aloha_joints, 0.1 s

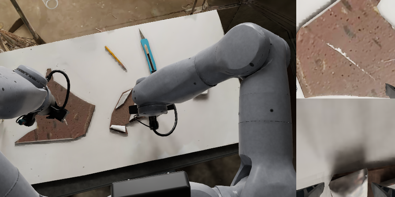R joints 1 -78 -50 -101 -6 4 41, 282 -44 26, 1 0 -100, 5 100 0, 42. L joints -42 -74 92 -116 55 -16 7, 324 252 142, 0 0 -100, 64 77 0, 77. Camera 95 -1 1118, 21 -3 -98, -16 -99 0
[-0.728, -1.286, 1.601, -2.017, 0.962, -0.282, 0.118, 0.98, 0.023, -1.360, -0.874, -1.771, -0.108, 0.078, 0.716, 0.53]

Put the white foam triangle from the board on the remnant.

[-0.728, -1.286, 1.601, -2.017, 0.962, -0.282, 0.118, 1.00, 0.022, -1.360, -0.874, -1.770, -0.108, 0.078, 0.715, 0.60]
